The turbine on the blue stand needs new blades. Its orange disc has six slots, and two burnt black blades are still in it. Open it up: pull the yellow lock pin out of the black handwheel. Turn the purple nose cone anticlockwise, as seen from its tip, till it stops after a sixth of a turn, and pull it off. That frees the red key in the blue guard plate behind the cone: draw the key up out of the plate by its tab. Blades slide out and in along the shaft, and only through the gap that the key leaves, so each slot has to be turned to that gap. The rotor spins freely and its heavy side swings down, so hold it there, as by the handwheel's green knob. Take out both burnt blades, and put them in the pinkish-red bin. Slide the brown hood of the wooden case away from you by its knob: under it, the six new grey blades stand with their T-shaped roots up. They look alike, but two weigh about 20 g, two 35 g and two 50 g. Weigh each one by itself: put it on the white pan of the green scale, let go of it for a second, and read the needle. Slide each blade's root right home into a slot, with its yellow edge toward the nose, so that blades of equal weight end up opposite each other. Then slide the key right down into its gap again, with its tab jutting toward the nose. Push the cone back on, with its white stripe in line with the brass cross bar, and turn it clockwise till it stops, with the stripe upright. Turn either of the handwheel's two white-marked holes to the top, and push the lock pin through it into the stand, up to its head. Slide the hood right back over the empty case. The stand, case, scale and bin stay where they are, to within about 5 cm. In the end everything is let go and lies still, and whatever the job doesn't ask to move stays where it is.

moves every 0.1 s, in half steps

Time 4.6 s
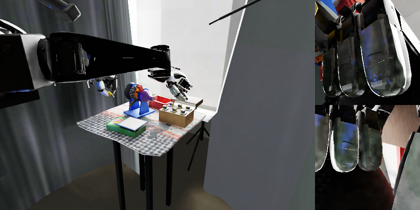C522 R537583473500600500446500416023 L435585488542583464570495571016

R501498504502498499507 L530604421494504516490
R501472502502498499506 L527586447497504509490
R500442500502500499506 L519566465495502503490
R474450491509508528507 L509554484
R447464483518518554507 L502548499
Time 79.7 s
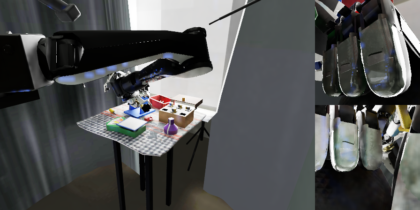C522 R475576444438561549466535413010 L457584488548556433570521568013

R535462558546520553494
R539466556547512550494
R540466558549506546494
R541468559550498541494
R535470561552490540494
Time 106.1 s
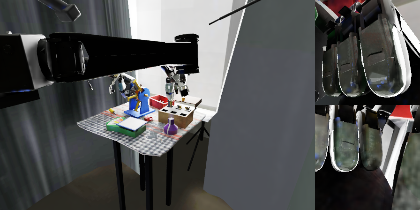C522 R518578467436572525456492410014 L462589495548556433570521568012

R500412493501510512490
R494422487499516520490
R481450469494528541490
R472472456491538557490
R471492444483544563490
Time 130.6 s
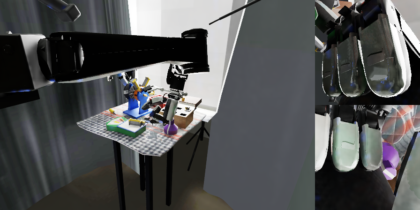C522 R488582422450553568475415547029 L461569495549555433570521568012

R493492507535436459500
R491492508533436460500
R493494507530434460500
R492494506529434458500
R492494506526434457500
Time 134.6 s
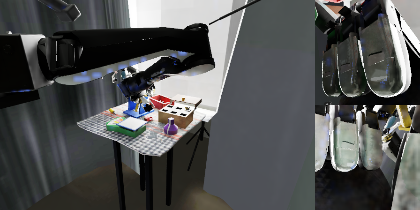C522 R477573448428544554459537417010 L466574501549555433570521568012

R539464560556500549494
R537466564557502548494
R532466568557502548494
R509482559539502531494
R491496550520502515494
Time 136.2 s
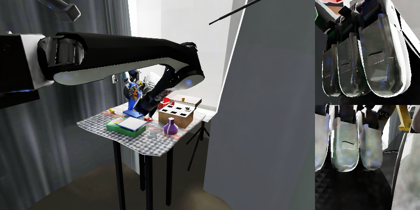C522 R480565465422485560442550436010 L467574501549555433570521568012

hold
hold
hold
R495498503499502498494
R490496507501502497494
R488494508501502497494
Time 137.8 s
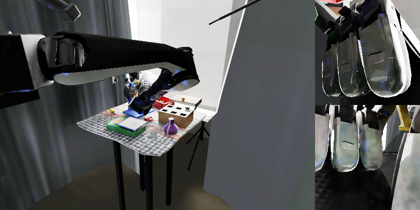C522 R476564470422487562441551437010 L467574501549556433570521568012

R487502509
R487500509
R490500507
R488500508
R488498511
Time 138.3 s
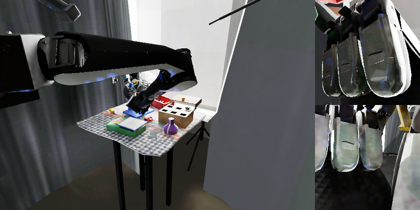C522 R474565472423487562441551437010 L467574501549556433570521568012

R488498508
R488498508
R488498511
R488498508
R493498505
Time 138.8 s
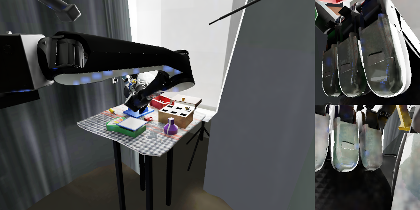C522 R472565473422487562441551437010 L467574501549556433570521568012

hold
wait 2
R498498501500500500530
R498498501500500500530
R497500499500500500521
R499506498500500500514
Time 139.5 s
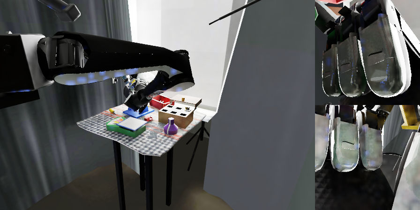C522 R472563474422487562441552438025 L467574501549556433570521568012

R499506498500500500509
R502504499497500499507
R502504499497500499506
R500502500500500500505
R499500498500500500505
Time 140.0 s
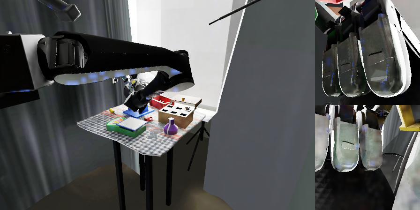C522 R471564474422486561441551437030 L467574501549556433570521568012

R522500482
R542498466
R571508463486508483500
R587514467473516468500
R597514472460520457500
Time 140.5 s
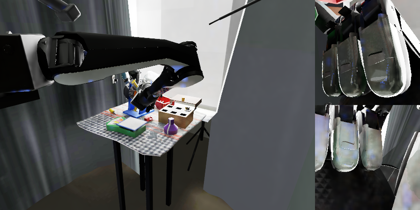C522 R484568467426507567445551434030 L467574501549556433570521568012

R601514474453522450500
R598514476451522446496
R594516478449520448500
R591516481451520451500
R591518483451522451500
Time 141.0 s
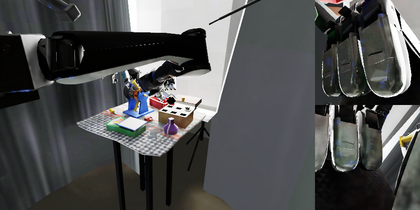C522 R510574460461569561455543422030 L467574501549556433570521568012

R592520485453524450500
R590522489453524450500
R590528489452524448495
R590532489450524449495
R570536493460520460500
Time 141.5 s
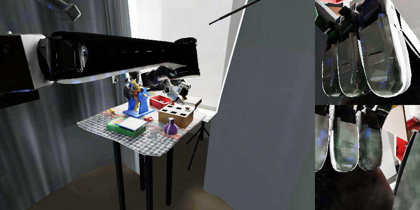C522 R535579455511596526455528415027 L467574501549556433570521568012

R551540496472516471500
R524546500487508485500
R504550502497502495500
R500530500499500498476
R497512499497500499476
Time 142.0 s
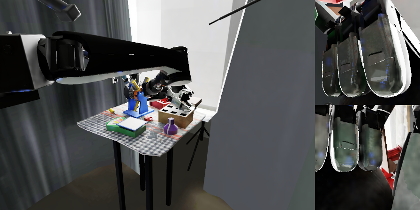C522 R539587455522596516454525415017 L467574501549556433570521568012

R498504501498500501487
R503502501500500500487
R503502501500500500487
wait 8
R503470501
R506436501
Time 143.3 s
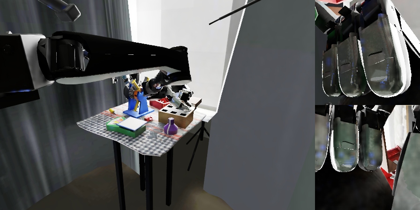C522 R539586454521597514453523415015 L467574501549556433570521568012

R502412503
R503402505504500499490
R496412501506496505490
R488420496507490510490
R456460479506470530490
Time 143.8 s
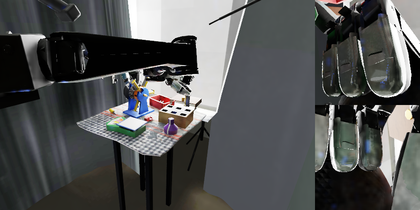C522 R536567455514597518457522412014 L467574501549556433570521568012

R428498467506454547490
R413518451505450557490
R410520448505454560490
R410518448503458561490
R409518449503460564490
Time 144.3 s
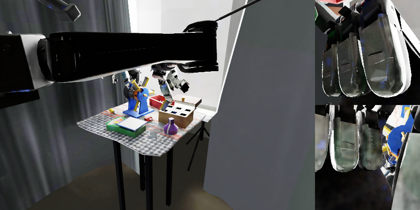C522 R512573446456589515487510401014 L467574501549556433570521568012

R404522450499462566490
R401524452497464566490
R402524456495466567490
R406526456491462565490
R416530463491466560490
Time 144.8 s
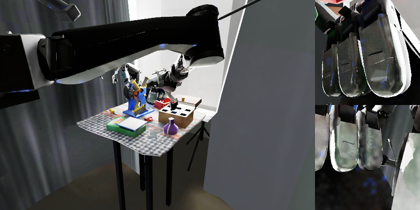C522 R488578434413548492512506401014 L467574501549556433570521568012

R421532470491470560490
R449538482493482536490
R474544491499492513490
R488546496
R492542498
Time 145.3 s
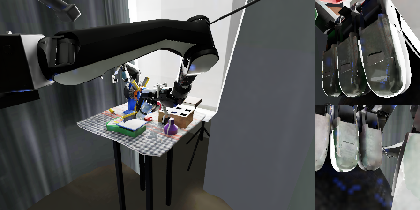C522 R479588431406528482521507402014 L467574501549556433570521568012

R497528499498498501525
R494512499498498501525
R496502501500500500517
R498500501500500500512
R498500501500500500508
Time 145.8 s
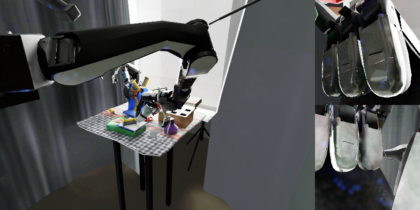C522 R479590431406527481521506402027 L467574501549556433570521568012

R498500501502500499506
R497500499500500500505
R497500499500500500505
R500500500500500500505
R499500498500500500505
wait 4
R516476506501500497500
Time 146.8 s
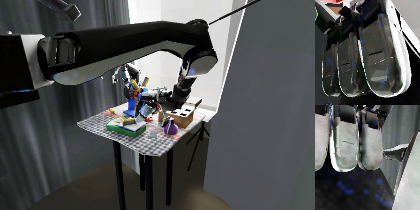C522 R478590430406527480522506403029 L467574501549556433570521568012

R530452511503500493500
R536460517511494463500
R532480514518490434500
R520492511521490425500
R508494509522488426500
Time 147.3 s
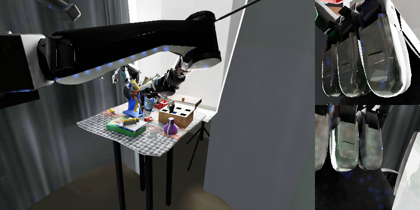C522 R486585433429567480531505405029 L467574501549556433570521568012

R506500505522486426500
R506504508522486426500
R506504508524488430500
R505504507522488434500
R492506498512492465500
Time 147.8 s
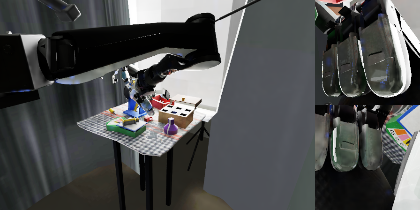C522 R490586436483598492543500410029 L467574501549556433570521568012

R485506496503498493500
R494502499
hold
hold
hold
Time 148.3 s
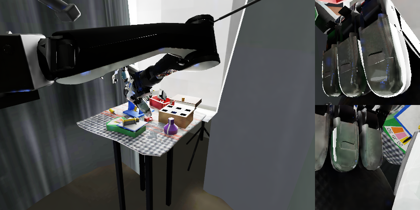C522 R488586436484598492544500410029 L467574501549556433570521568012

hold
R469502483499504498500 L503518505
R440502466499506498500 L506534508
R405504451498506501500 L505538504
R390506447497506502500 L502536499
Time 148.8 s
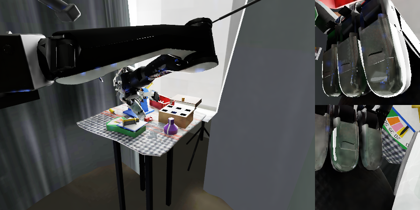C522 R480586430486599494537499407029 L468579502549555433570520568012

R421518463 L499528496
R452530480 L498522494
R482538491 L497516492
R496540498 L498512494
R499528498500500500469 L499506496
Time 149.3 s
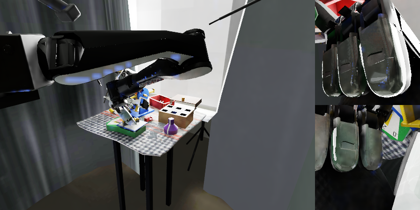C522 R471593426485599493537499407025 L467584501549556433570521568012

R499512498500500500469
R499502498500500500483
R500500500500500500494
R499502498500500500494
R497502499500500500494
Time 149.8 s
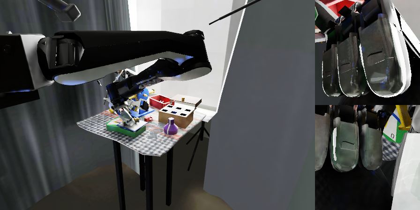C522 R471594426485599493537499407010 L467584501549556433570521568012

R502470503
R505440507
R508432529515524521494
R516446545525548543494
R529458553530554547494
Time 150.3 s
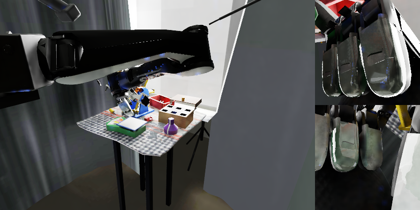C522 R471584431463593507516513402010 L467584501549556433570521568012

R536464555531552549494
R534464559534546552494
R531466559535542554494
R535464561540534555494
R535464561543528555494
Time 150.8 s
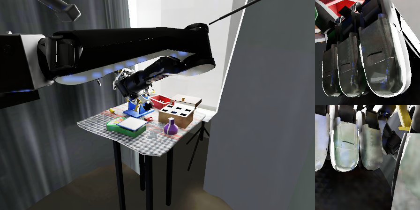C522 R475573446431553550467538414010 L467584501549556433570521568012

R538468559545520554494
R539468560549514554494
R536472563551502550494
R534472564554496546494
R519488555535498527494
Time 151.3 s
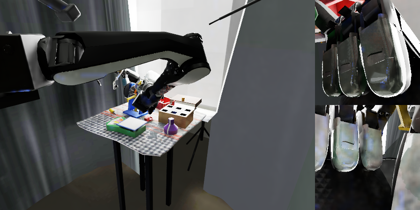C522 R482564461422492562442548434010 L467584501549556433570521568012

R499500544518500509494
R485500525508496504494
R488500511
R498498504
R501498502
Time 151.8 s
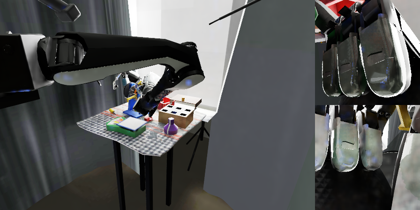C522 R480565465421486560442550436010 L467584501549556433570521568012

hold
hold
hold
hold
L500502500
L499504498
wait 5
R496496505
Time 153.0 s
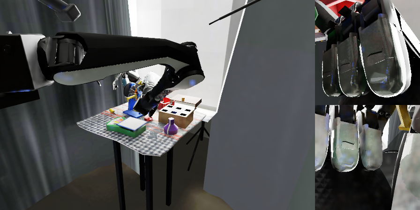C522 R480564465421486560442550436010 L467584501549556433570521568012

R493494507
R490494510
R487500509
R485502510
R488504508
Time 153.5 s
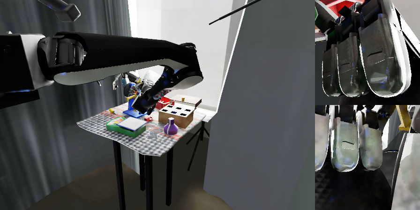C522 R478563467422485560441551437010 L467584501549556433570521568012

R488504508
R490506510
R488506508
R488506508
R490506510
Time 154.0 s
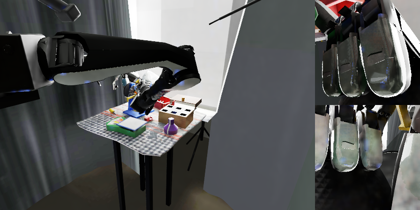C522 R477564469422485560441550437010 L467584501549556433570521568012

R488504511
R487504509
R487502509
R485500510
R487500506
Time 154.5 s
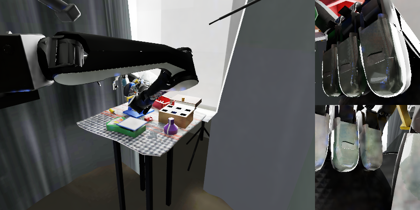C522 R475564471422485561441550437010 L467584501549556433570521568012

R484498509
R484500511
R482498510
R482500510
R482502510
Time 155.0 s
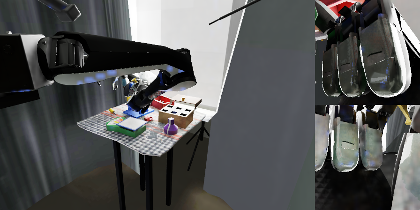C522 R474564473423485561441551437010 L466585501549556433570521568012

R484502509
R486502505
R490502502
R491502501
R491502501
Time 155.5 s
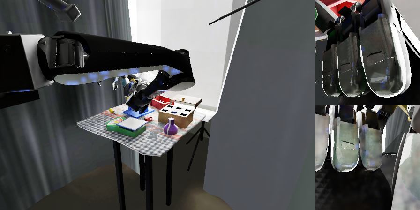C522 R473564474422485561441551437009 L466585501549556433570521568012

R493502500
R494502499
R496502501
hold
hold
hold
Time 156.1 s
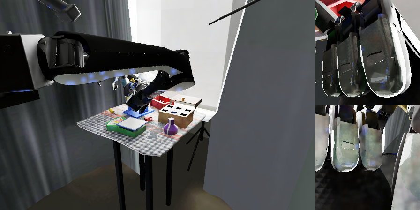C522 R472564474422486561441551437009 L466585501549556433570521568012

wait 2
R509498492
R515496483
R521492478
R526490475
R536488471
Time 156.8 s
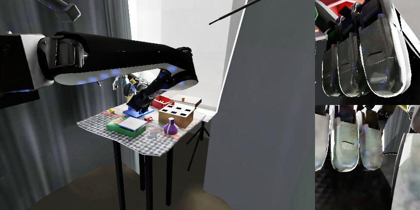C522 R473563470421485559442549435009 L466585501549556433570521568012

R539486468
R540486470503504498495
R531490481503504498495
R526492485
R523492484
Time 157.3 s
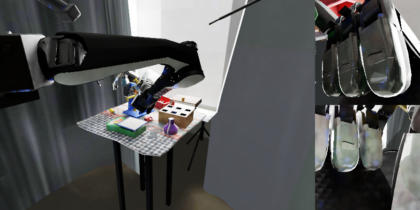C522 R477562465421485559442550435009 L466585501549556433570521568012

R520492484
R524492486
R523492487
R523492487
R523492487
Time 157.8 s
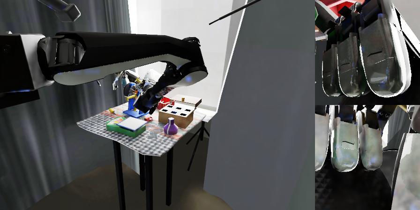C522 R480561462421485559442550435009 L466585501549556433570521568012

R518492490
R514494495
R509496499
R509496499
R509496499
R509496499
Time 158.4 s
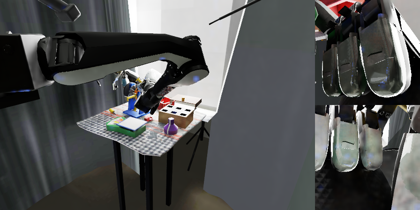C522 R481560462421485560442550436009 L466585501549556433570521568012

R506496498
R504498499
hold
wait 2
R494512480476508490495
R487526460451516483495
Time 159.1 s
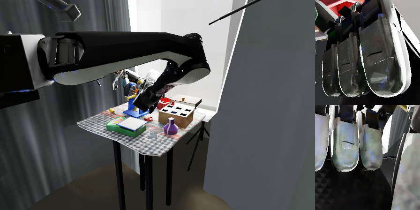C522 R483564460425498566441546434009 L466585501549556433570521568012

R470524443442508479495
R461522437442498477495
R464524437446488474495
R466526441449482472495
R470528443452474473495
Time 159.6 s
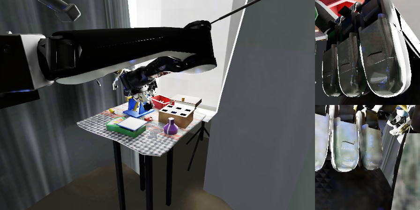C522 R478573444430551551453522414009 L466585501549556433570521568012

R470530446455468473495
R468530447459460475495
R467532450461456478495
R471536454466454482495
R474538459471454486495
